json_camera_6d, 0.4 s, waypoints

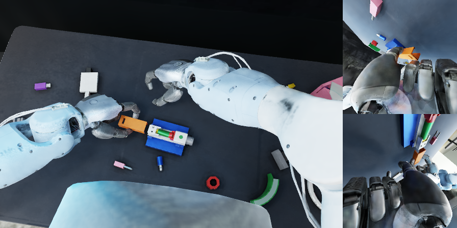R -49 -58 783, -40 47 79, 25 88 -40, 39, tips -56 -69 199, -52 -114 199, -27 -76 98, -7 -80 92, 11 -87 83. L -113 29 762, 50 40 77, 25 -92 31, 27, tips -47 79 196, -47 116 197, -22 76 100, -3 78 94, 16 85 83. Camera 773, 0 -33 -94
{"right": {"position": [-0.049, -0.058, 0.783], "rotation": [0.883, -0.033, 0.468, 0.247, 0.881, -0.404], "gripper": 0.039, "thumb": [-0.056, -0.069, 0.199], "index": [-0.052, -0.114, 0.199], "middle": [-0.027, -0.076, 0.098], "ring": [-0.007, -0.080, 0.092], "little": [0.011, -0.087, 0.083]}, "left": {"position": [-0.113, 0.029, 0.762], "rotation": [-0.830, -0.044, 0.555, 0.254, -0.917, 0.306], "gripper": 0.027, "thumb": [-0.047, 0.079, 0.196], "index": [-0.047, 0.116, 0.197], "middle": [-0.022, 0.076, 0.100], "ring": [-0.003, 0.078, 0.094], "little": [0.016, 0.085, 0.083]}}

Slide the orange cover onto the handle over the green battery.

{"right": {"position": [-0.047, -0.056, 0.787], "rotation": [0.885, -0.028, 0.465, 0.242, 0.881, -0.407], "gripper": 0.041, "thumb": [-0.056, -0.069, 0.199], "index": [-0.052, -0.114, 0.199], "middle": [-0.027, -0.076, 0.098], "ring": [-0.007, -0.080, 0.092], "little": [0.011, -0.087, 0.083]}, "left": {"position": [-0.108, 0.032, 0.766], "rotation": [-0.834, -0.043, 0.549, 0.248, -0.920, 0.304], "gripper": 0.000, "thumb": [-0.047, 0.079, 0.196], "index": [-0.047, 0.116, 0.197], "middle": [-0.022, 0.076, 0.100], "ring": [-0.003, 0.078, 0.094], "little": [0.016, 0.085, 0.083]}}
